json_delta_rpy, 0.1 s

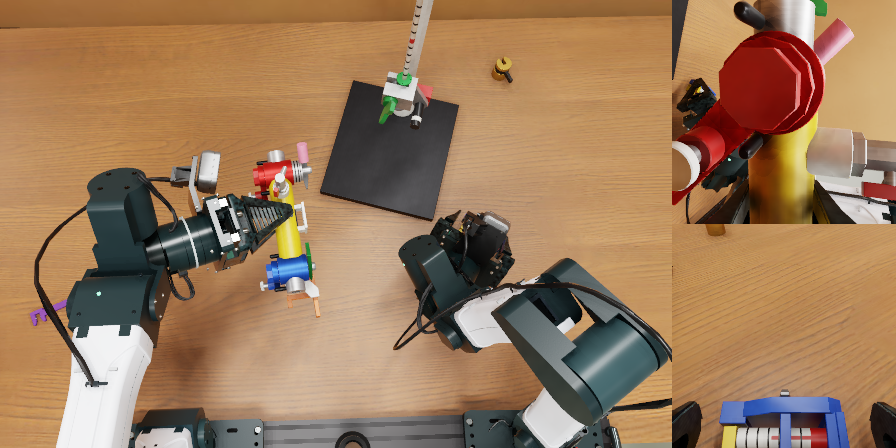R 318 -205 40, 76 -50 -42, -56 -83 0, 85. L 264 99 283, 35 -91 -24, -2 -26 97, 28. Camera 34 43 928, 32 -1 -95, -3 -100 0

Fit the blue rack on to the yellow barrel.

{"right": {"position": {"x": 2.8, "y": -1.2, "z": -0.8}, "rotation": {"roll": 0.1, "pitch": -0.3, "yaw": 0.0}, "grip": 0.90}, "left": {"grip": 0.00}}
